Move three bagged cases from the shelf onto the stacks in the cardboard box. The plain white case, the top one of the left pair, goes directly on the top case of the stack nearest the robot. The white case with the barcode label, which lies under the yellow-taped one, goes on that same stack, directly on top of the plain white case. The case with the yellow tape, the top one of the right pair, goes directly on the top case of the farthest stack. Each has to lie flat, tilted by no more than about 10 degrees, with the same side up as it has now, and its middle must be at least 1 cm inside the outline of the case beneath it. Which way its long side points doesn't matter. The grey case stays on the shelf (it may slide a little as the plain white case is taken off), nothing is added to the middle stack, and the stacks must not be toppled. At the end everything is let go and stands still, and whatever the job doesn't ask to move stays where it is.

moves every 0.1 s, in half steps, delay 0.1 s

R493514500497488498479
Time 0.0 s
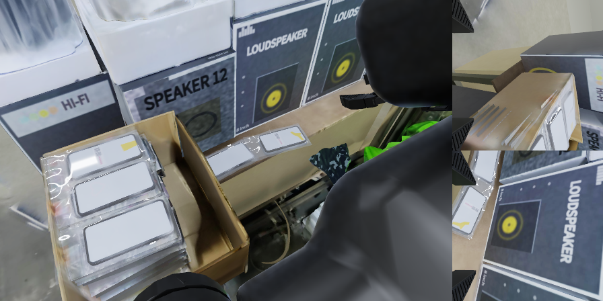C551 R576624397444558559572499569108e631611284 L397630260501557582600497501108e478603193

R485526503496478495479
R480546507493464491482
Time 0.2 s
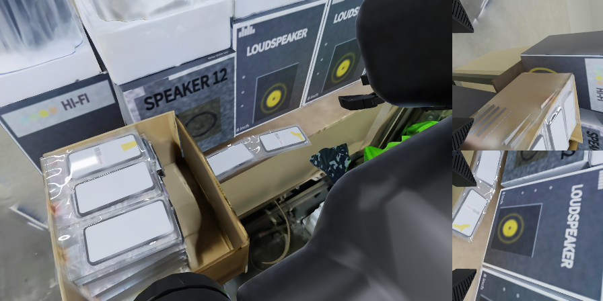C551 R575625397441559556569499573101e633611286 L397630260501557582600497501108e478603193

R472560504491452488491
R472578509491444483500e578452597
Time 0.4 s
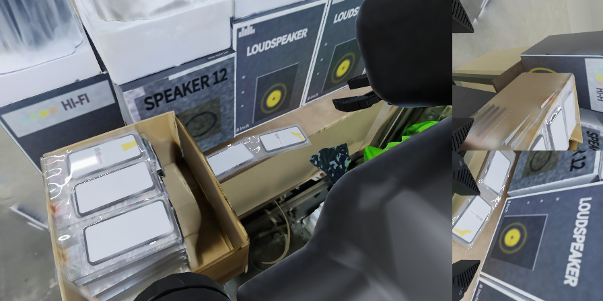C551 R572630397436562545557499582087e639608291 L397630260501557582600497501108e478603193

R465584512491440483500
R464592514492438482500
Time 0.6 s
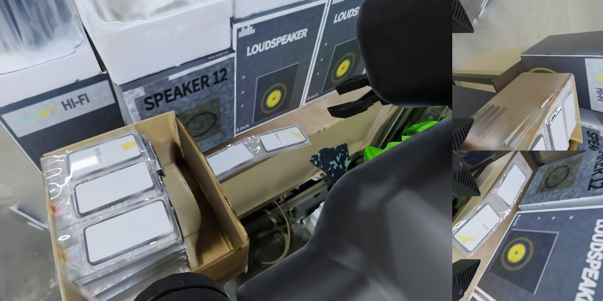C551 R567639398431568525534499594087e647602304 L397630260501557582600497501108e478603193

R462594517495438481500
R461604523498438480500
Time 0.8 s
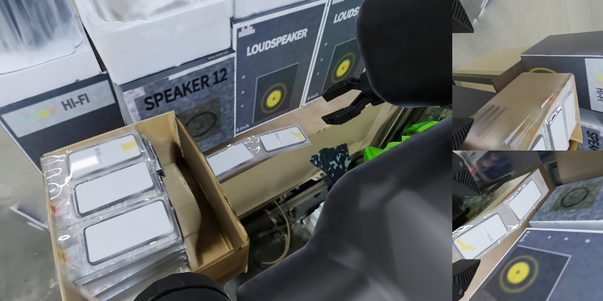C551 R564646398431571512517500599087e649599313 L397630260501557582600497501108e478603193

R459610530500440479500
R461604535501450482500
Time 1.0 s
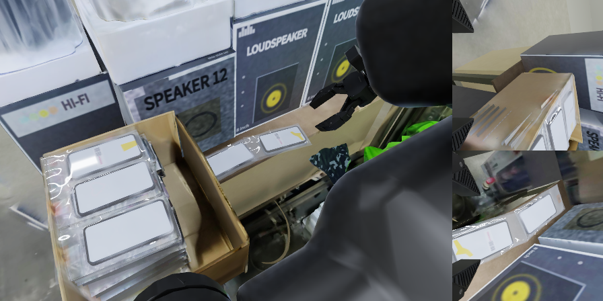C551 R560657400435576497495500600087e647597326 L397630260501557582600497501108e478603193

R462592540503462488500
R465572540501476494500
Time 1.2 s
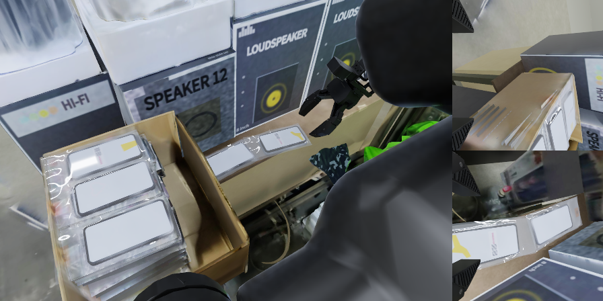C551 R556670404442580485475500597087e636597338 L397630260501557582600497501108e478603193

R471560534499486497500
R479538527501494498500
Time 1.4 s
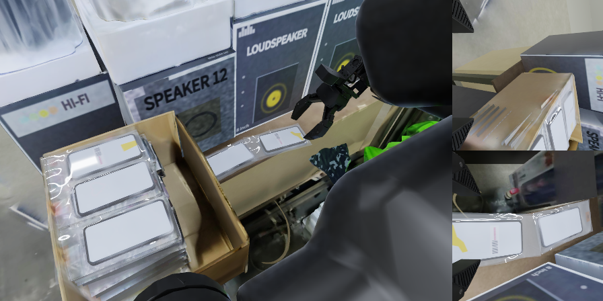C551 R553676408444581482469500595087e629598343 L397630260501557582600497501108e478603193

R484526519
R491510511
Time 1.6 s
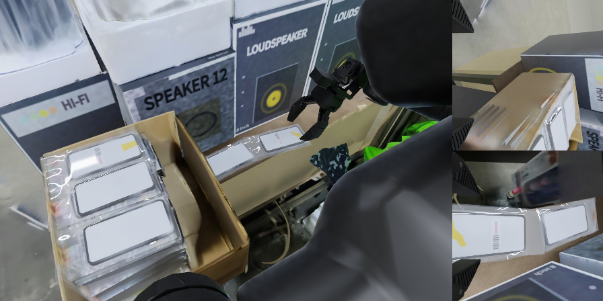C551 R552679409445581482469500595087e624598345 L397630260501557582600497501108e478603193

R495504504
hold
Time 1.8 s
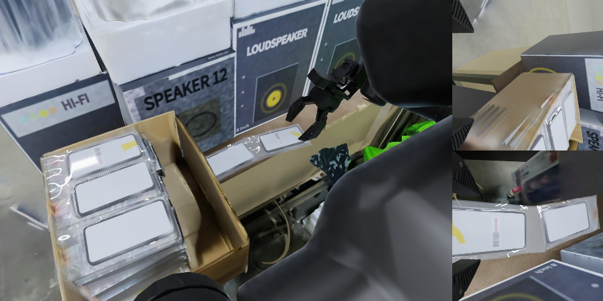C551 R552680410444581482469500595087e623598346 L397630260501557582600497501108e478603193

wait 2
R498510503
R498522508
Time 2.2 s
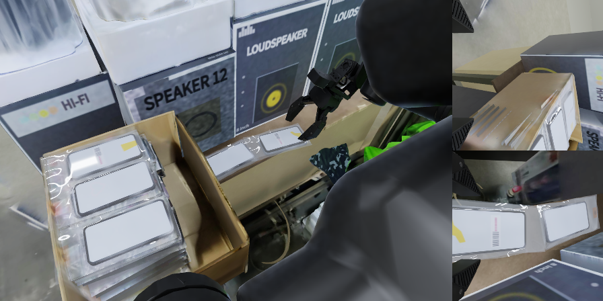C551 R552680410444581482469500595087e623598346 L397630260501557582600497501108e478603193

R498530508
R496532507
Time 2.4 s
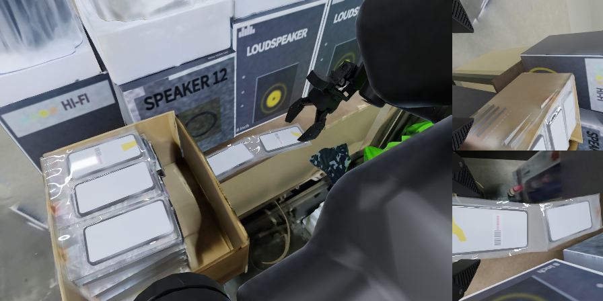C551 R551682411444581482469500595087e620598347 L397630260501557582600497501108e478603193

R498524503
R499516502
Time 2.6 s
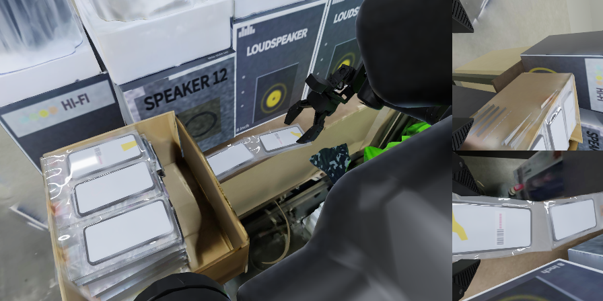C551 R551685411444581482469500595087e618598348 L397630260501557582600497501108e478603193

R499506502
hold
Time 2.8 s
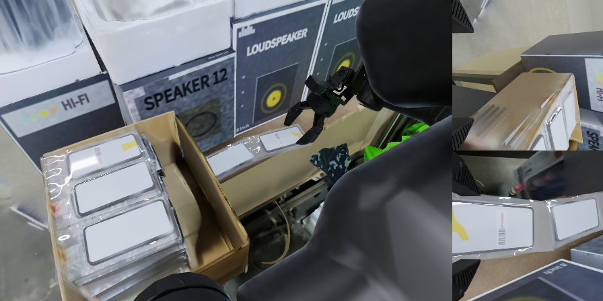C551 R551687411444581482469500595087e616598349 L397630260501557582600497501108e478603193

hold
hold
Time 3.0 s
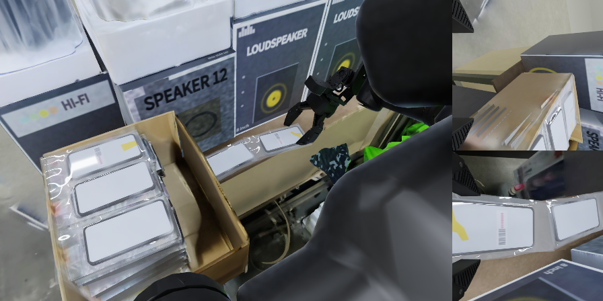C551 R551687411444581482469500595087e616598349 L397630260501557582600497501108e478603193

R499500502500500500460
R499498502499500502460
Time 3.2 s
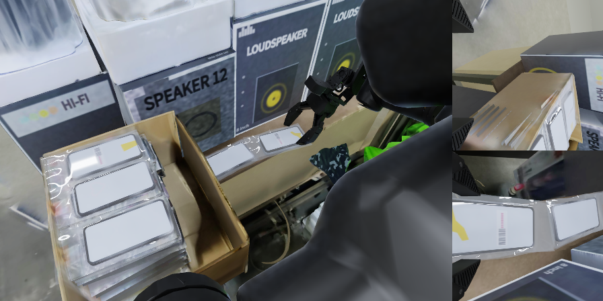C551 R551687411444581482469500595081e616598349 L397630260501557582600497501108e478603193

R500500500499500502460
R501500498500500500460
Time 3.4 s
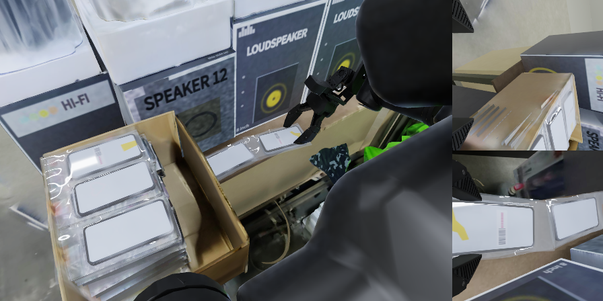C551 R551687412444581482469500595075e616598349 L397630260501557582600497501108e478603193

R501500498500500500460
R501502498500500500460
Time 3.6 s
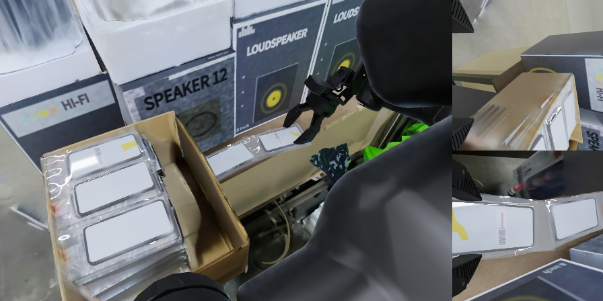C551 R551687411444581482468500595075e616598349 L397630260501557582600497501108e478603193

R504502500
R502500501
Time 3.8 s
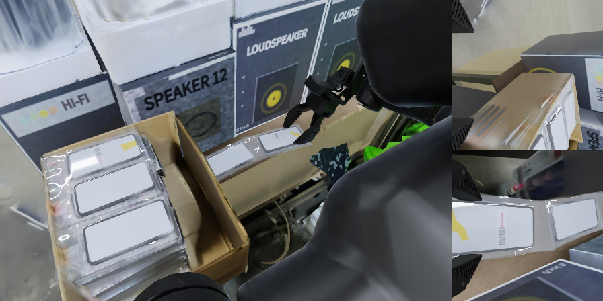C551 R551687411444581482468500595075e616598349 L397630260501557582600497501108e478603193

hold
R504488498
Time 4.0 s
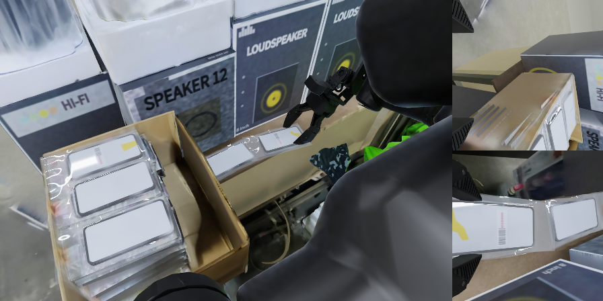C551 R551687411444581482468500595075e616598349 L397630260501557582600497501108e478603193

R505476496
R508448491
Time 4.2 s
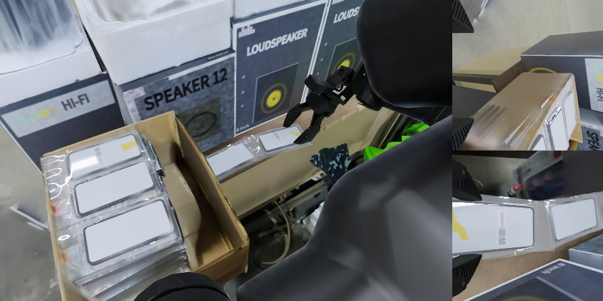C551 R551685411444581482469500595075e618599348 L397630260501557582600497501108e478603193

R510426487
R506392485499496502490
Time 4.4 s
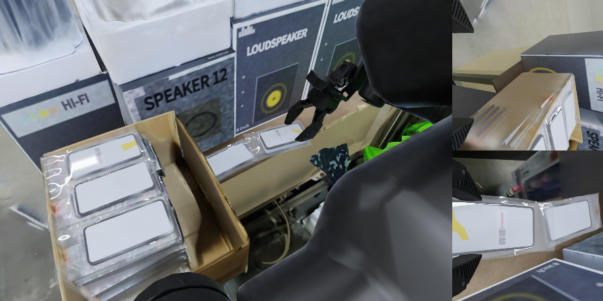C551 R551680410444581482469500595075e622598346 L397630260501557582600497501108e478603193

R501374482
R490362485502494501490
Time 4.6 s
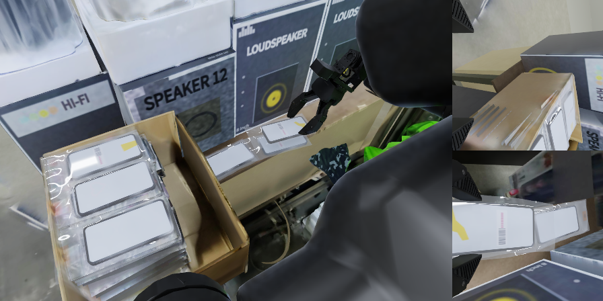C551 R552668409444581480468501595075e628597345 L397630260501557582600497501108e478603193

R482364480502494501490
R468366476501494503490
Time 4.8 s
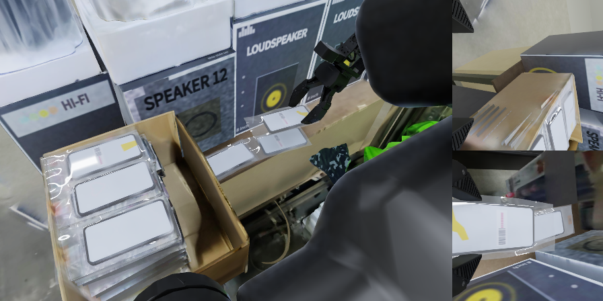C551 R550652406444580479466501594075e634593345 L397630260501557582600497501108e478603193

R460368474501494503490
R444372469502494504490
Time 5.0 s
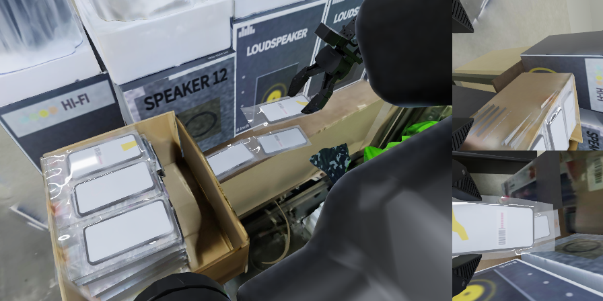C551 R547642404444580478465502594075e635591346 L397630260501557582600497501108e478603193

R432376465502494504490
R417390456501494503490
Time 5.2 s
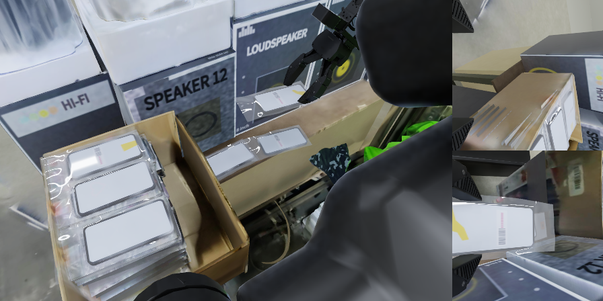C551 R542630401444580477464501593075e633590349 L397630260501557582600497501108e478603193

R407400453501494503490e459470546
R396416444502494504490e448472549
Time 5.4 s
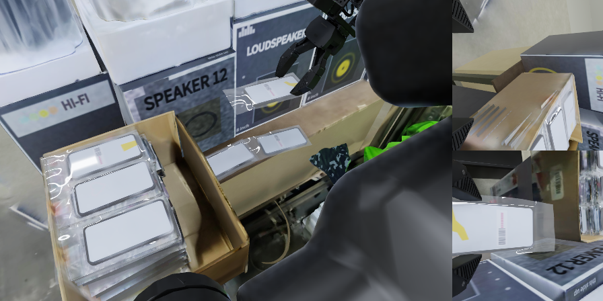C551 R531618395444579476462502593075e629587354 L397630260501557582600497501108e478603193

R394428443
R385444435
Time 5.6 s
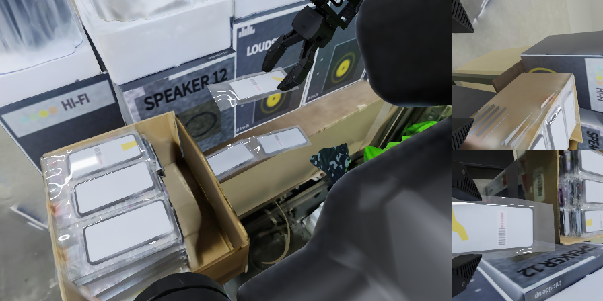C551 R521611390444579476462501592075e622585358 L397630260501557582600497501108e478603193

R381452435502496501490
R392468439
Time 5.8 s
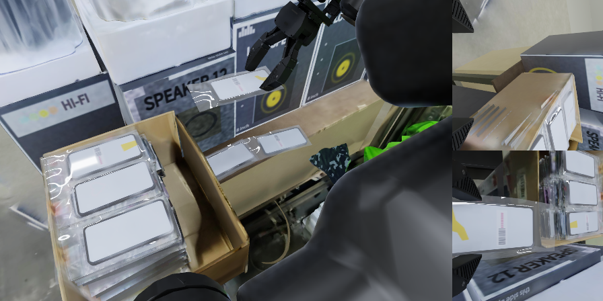C551 R509607384444579476461501592075e613585361 L397630260501557582600497501108e478603193

R404478446
R429490458
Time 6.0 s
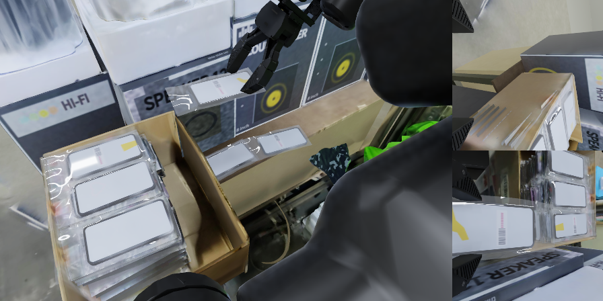C551 R502605380444579476461500592075e606584362 L397630260501557582600497501108e478603193

R446494466
R472498484
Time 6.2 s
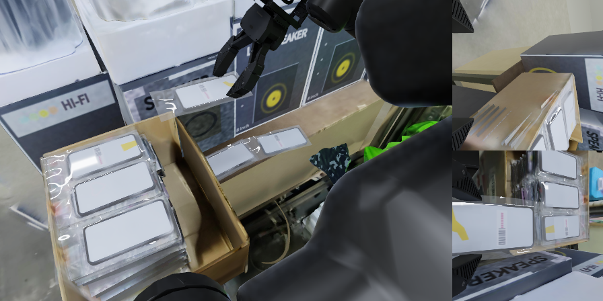C551 R495604375444579476460500592075e600584363 L397630260501557582600497501108e478603193

R490498494
hold
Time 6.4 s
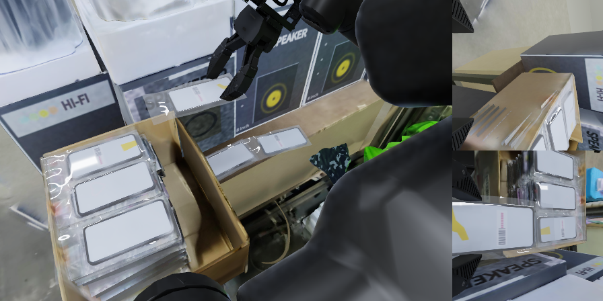C551 R493604374444579475460500592075e598584363 L397630260501557582600497501108e478603193

hold
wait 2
R480500491499500502507
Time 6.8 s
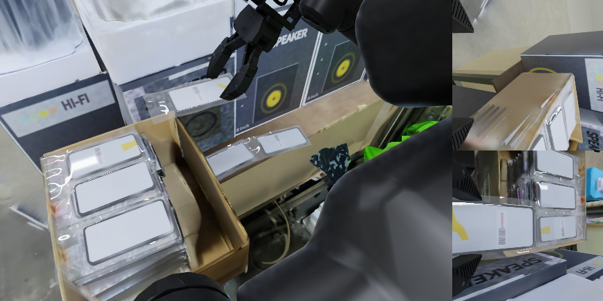C551 R493604374444579475460500592075e597584363 L397630260501557582600497501108e478603193

R459500478
R430500457500500500500
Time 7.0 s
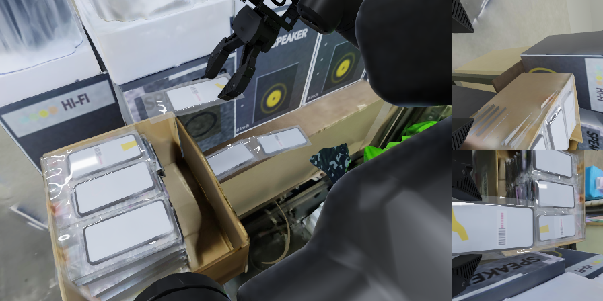C551 R490604373443579476460500592075e595584363 L397630260501557582600497501108e478603193

R414498449500502500500
R399500439
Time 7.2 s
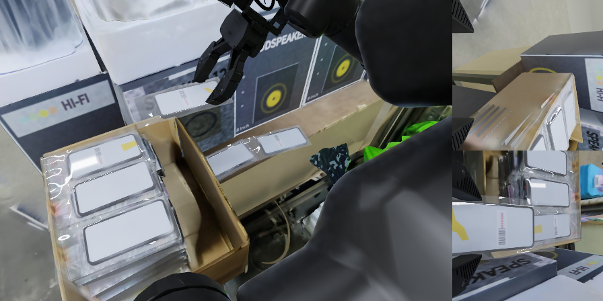C551 R483604369443579476462500592075e589584362 L397630260501557582600497501108e478603193

R394504440499502502500
R390512438
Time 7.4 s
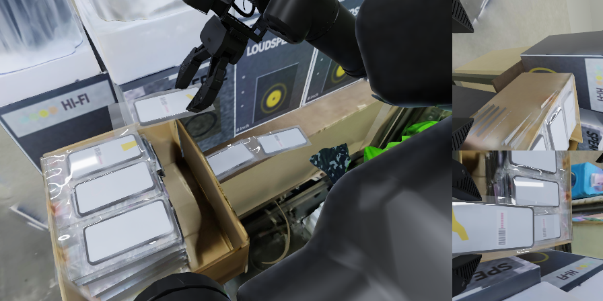C551 R473604364442578477462500593075e579584359 L397630260501557582600497501108e478603193

R392518439
R395532445
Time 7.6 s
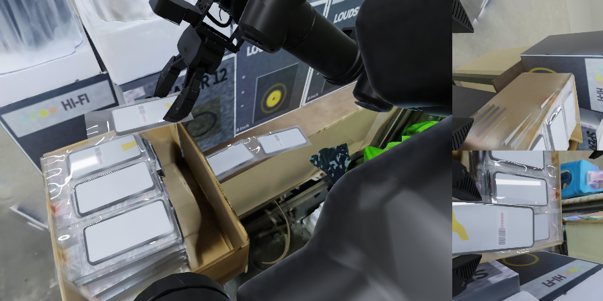C551 R462606358442578477463500593075e570584355 L397630260501557582600497501108e478603193

R397542451
R414556461
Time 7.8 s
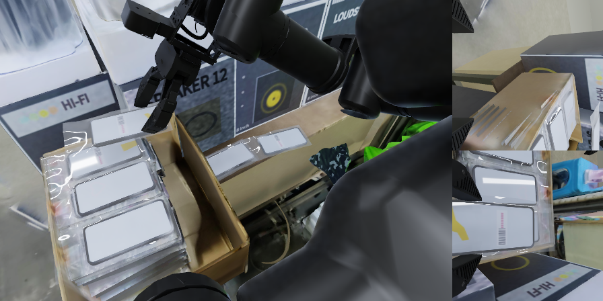C551 R451609353442578477463499593075e562583351 L397630260501557582600497501108e478603193

R433558477499502497500
R456554493
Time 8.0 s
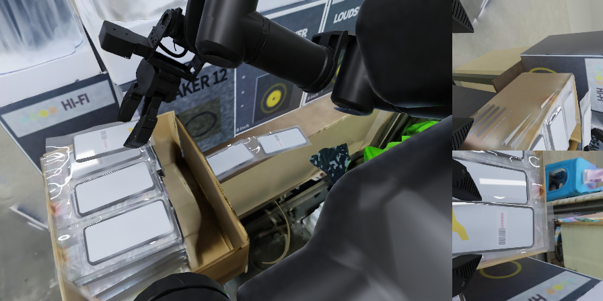C551 R442615349442578476463500593075e558579351 L397630260501557582600497501108e478603193

R472548504
R485536503
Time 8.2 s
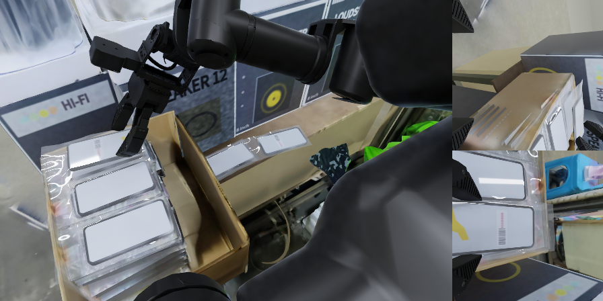C551 R438620348442578477464501593075e556575352 L397630260501557582600497501108e478603193

R494524503
R497508501
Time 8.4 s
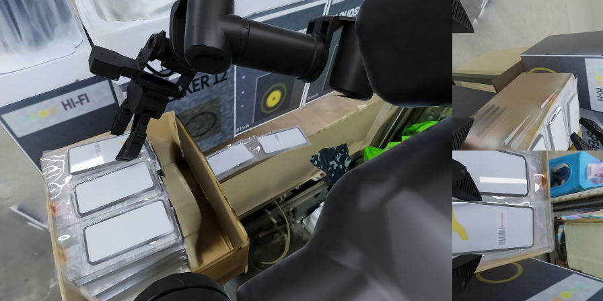C551 R437624349442579477464500593075e556573353 L397630260501557582600497501108e478603193

hold
hold
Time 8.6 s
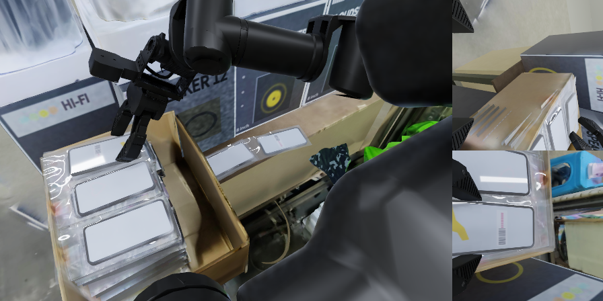C551 R437624349443579477464500593075e556573353 L397630260501557582600497501108e478603193

hold
R499500497499498502514
